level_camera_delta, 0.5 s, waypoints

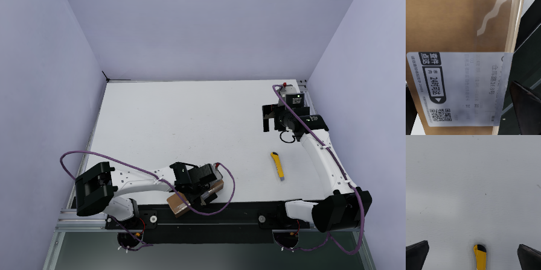R 302 740 507, -1 70 72, 99 -9 11, 95. L -30 909 260, 27 95 16, 53 -1 -85, 95. Camera 952, 0 86 52, 100 -1 0

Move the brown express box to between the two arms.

R500500500 L500503506501501500500
